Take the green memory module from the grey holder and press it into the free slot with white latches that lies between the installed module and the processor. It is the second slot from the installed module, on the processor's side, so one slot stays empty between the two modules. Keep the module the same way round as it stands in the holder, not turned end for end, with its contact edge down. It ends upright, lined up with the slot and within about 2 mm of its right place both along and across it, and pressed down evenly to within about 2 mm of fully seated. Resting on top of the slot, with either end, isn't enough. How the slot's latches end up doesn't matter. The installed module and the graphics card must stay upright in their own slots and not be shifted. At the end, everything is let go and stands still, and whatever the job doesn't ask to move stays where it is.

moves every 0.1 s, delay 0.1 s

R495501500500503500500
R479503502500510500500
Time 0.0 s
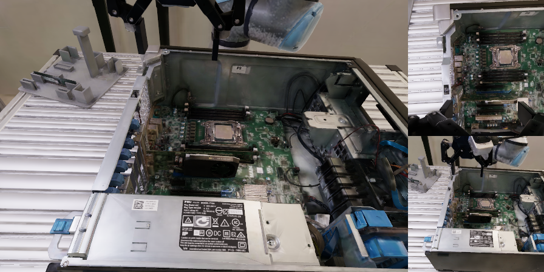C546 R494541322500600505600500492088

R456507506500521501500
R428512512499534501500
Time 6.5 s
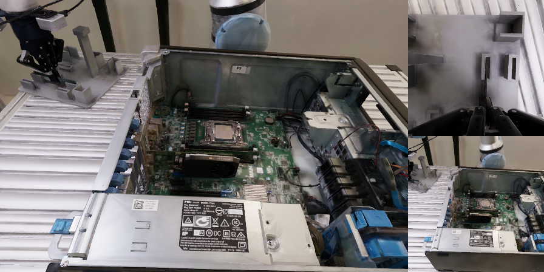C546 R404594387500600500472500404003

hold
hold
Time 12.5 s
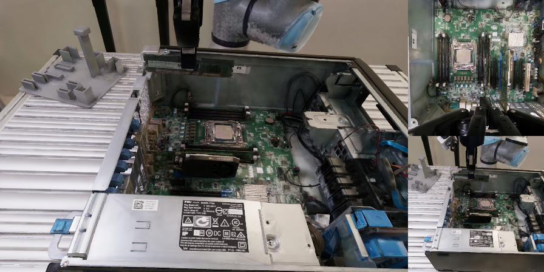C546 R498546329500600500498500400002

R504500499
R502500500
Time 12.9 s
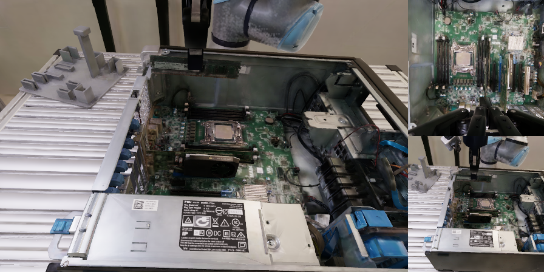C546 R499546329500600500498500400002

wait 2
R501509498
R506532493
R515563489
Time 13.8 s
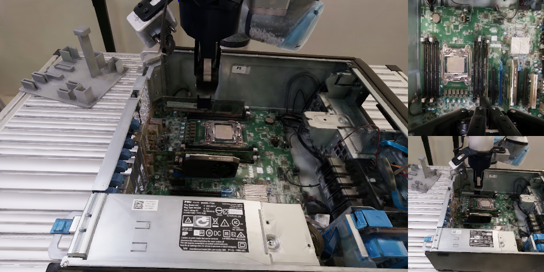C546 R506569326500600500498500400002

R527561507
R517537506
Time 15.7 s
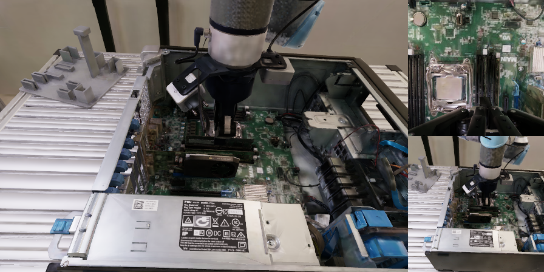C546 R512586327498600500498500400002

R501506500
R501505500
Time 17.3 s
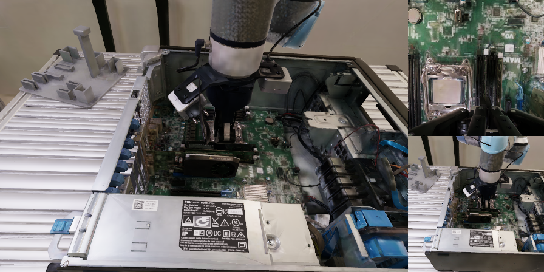C546 R512590327498600500498500400002

R500502500
hold
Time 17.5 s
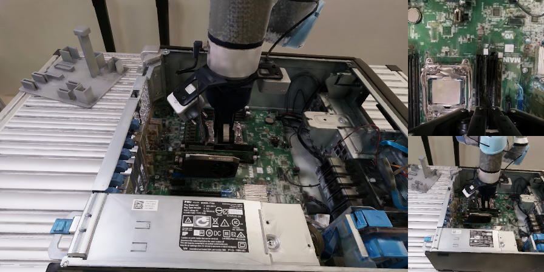C546 R512590327500600500498500400002

hold
hold
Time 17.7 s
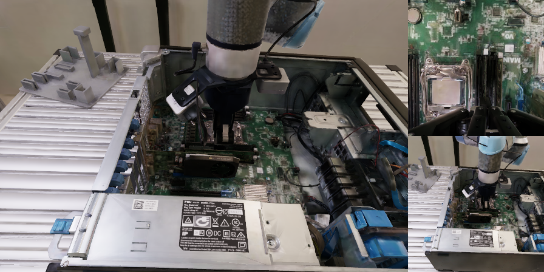C546 R512590327500600500498500400002

hold
hold
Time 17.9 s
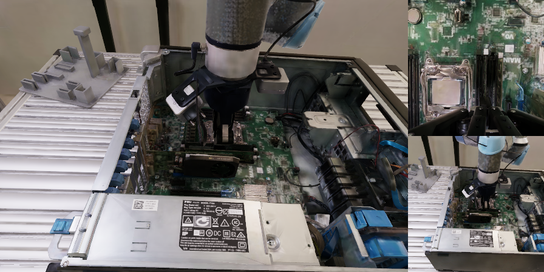C546 R512590327501600500498500400002

hold
R499500500
R499501500
R499501500500500500514
R500501500500500500507
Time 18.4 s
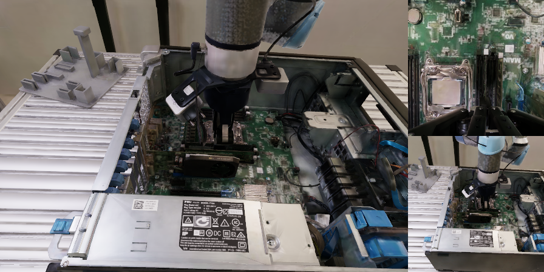C546 R512590327501600500498500400002

R500500500500500500507
R500500500500500500507
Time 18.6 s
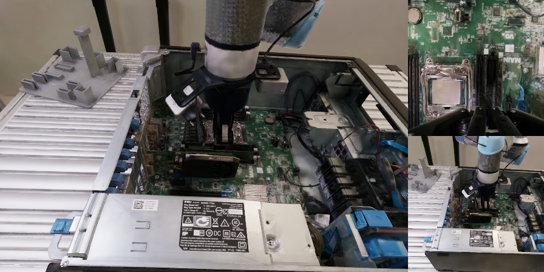C546 R512590327501600500498500400012

R500496500
R500492499
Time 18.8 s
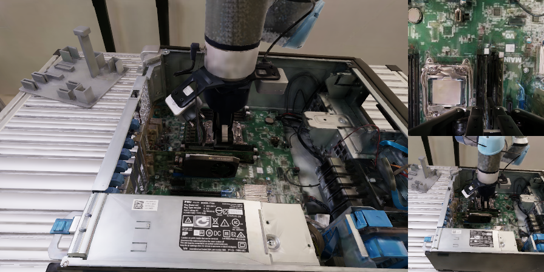C546 R512590327501600500498500400009

R500486499
R500481499
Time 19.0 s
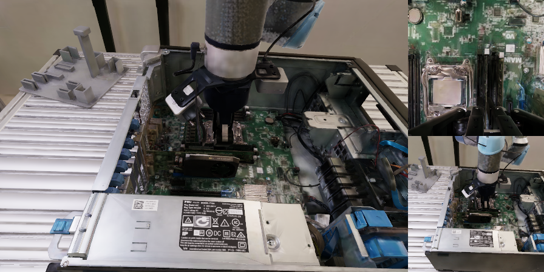C546 R512590328501600500498500400009

R500478499
R500476499500500500527
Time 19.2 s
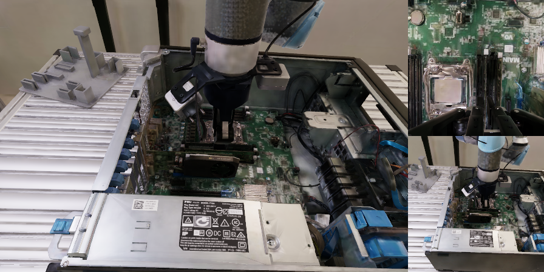C546 R512587327501600500498500400009

R500475499500500500527
R500474500500500500527
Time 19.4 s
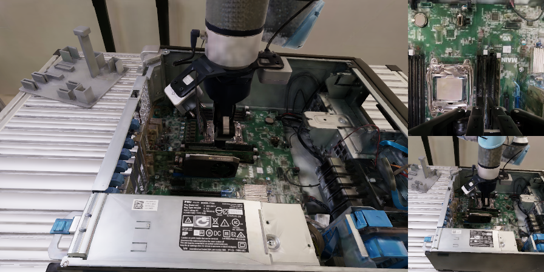C546 R512585327501600500498500400009

R500474500500500500527
R500475500500500500514
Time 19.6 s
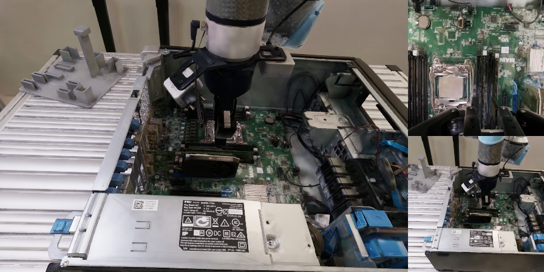C546 R512582327501600500498500400035

R500481500
R500487500
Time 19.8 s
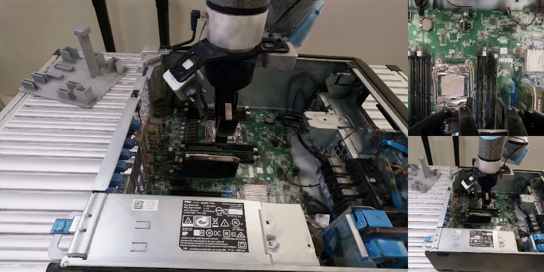C546 R512579327501600500498500400036

R500492499
R500495499
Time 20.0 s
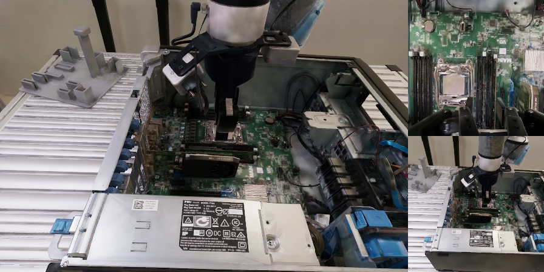C546 R512577328501600501498501400036

R500497499
hold
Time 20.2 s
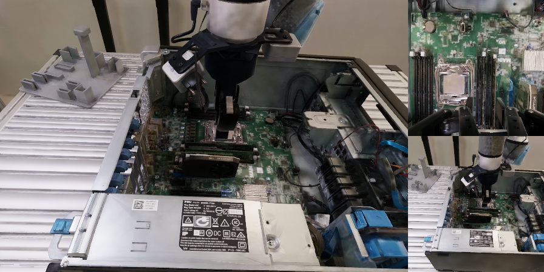C546 R512577327501600500498500400036

hold
hold
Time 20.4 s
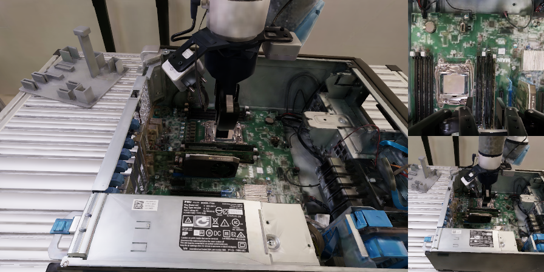C546 R512576327501600500498500400036

hold
hold
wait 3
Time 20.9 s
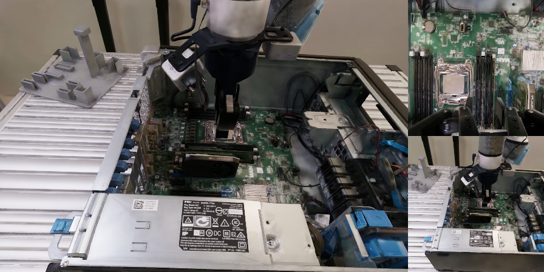C546 R512576327501600500498500400036

hold
hold
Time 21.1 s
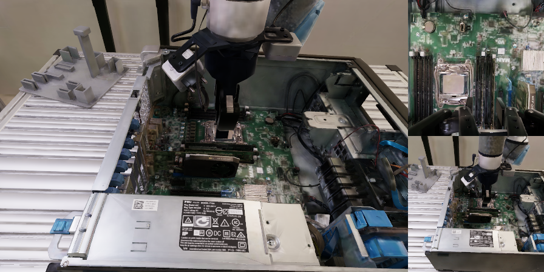C546 R512577327501600500498500400036

hold
hold
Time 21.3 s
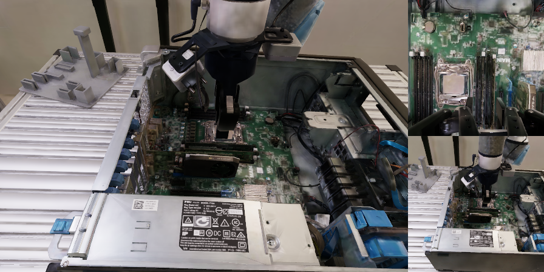C546 R512577327501600500498500400036

hold
hold
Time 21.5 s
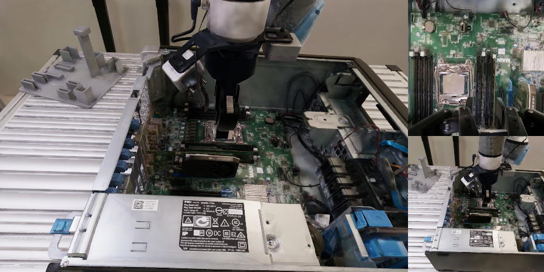C546 R512577327501600500498500400036

hold
hold
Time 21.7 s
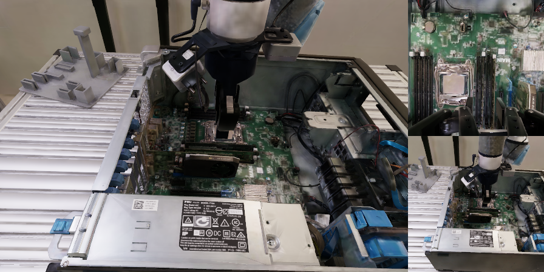C546 R512577327501600500498500400036

hold
hold
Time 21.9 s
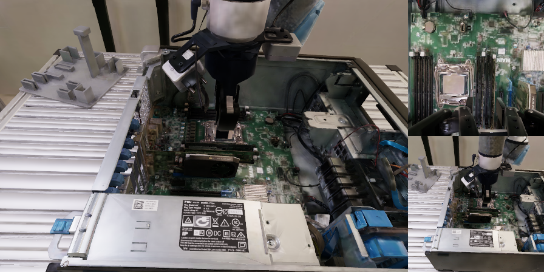C546 R512577327501600500498500400036

hold
hold
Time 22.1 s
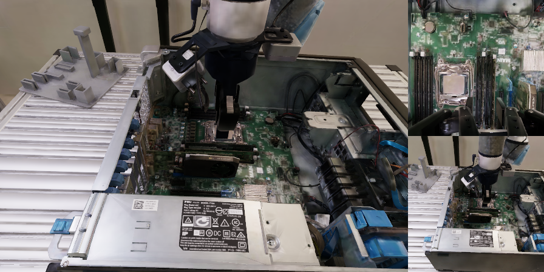C546 R512577327501600500498500400036

done
